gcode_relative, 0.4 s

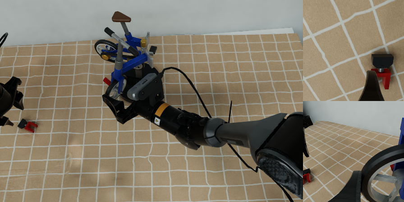R 410 59 128, 69 70 -19, 68 -71 -19, 79. L 408 345 66, 7 0 -100, 87 -48 7, 44. Camera 12 26 776, 48 -6 -88, -13 -99 0

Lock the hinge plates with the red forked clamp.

T1 G91 G1 X-20.7 Y-23.9 Z-0.7 A-2.2 B3.5 C-2.9 S38.6
T2 G91 G1 X0.0 Y0.0 Z0.0 A0.0 B0.0 C0.0 S44.7
